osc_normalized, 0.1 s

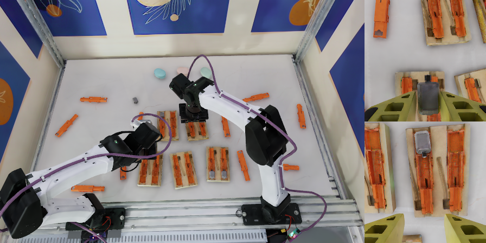R 341 -43 97, 20 3 -98, 4 -100 -3, 36. L 223 120 112, 51 -15 -85, -9 -99 12, 19. Camera -178 -4 954, 51 0 -86, -3 -100 -2

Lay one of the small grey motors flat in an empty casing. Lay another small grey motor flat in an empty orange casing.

[0.113, 0.031, -0.018, -0.010, 0.041, 0.017, 0.21, -0.131, 0.005, -0.039, 0.005, -0.003, -0.031, 0.86]
